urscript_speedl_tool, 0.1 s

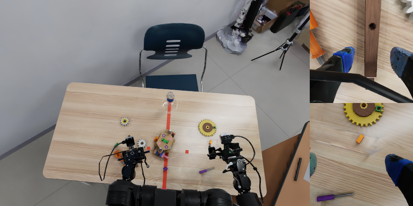R 330 1099 301, -11 77 63, 99 0 17, 80. L -101 1219 277, -6 97 25, 96 -1 28, 43. Camera 1249, 1 90 44, 100 -1 0

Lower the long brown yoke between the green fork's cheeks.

speedl(in_tool([0.000, 0.000, 0.000, 0.00, 0.00, 0.00]), a=5) # right
rq_move(37) # right
speedl(in_tool([0.002, -0.005, 0.027, 0.00, 0.00, 0.00]), a=5) # left
rq_move(140) # left
